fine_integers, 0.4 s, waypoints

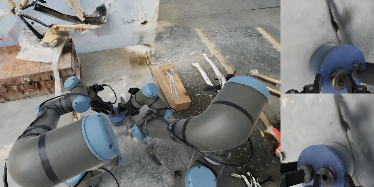R 349 115 87, 1 50 -87, 0 -87 -50, 42. L 350 194 90, 0 -50 -87, -1 -87 50, 42. Camera -101 -17 987, 56 3 -83, 8 -100 1
34870,11508,8742,-26181,-13,-75,4157,34961,19412,8992,26223,-89,36,4207

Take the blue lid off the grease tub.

36616,10789,9642,-26122,-57,-81,4133,36606,18251,9739,26167,-88,-9,4075
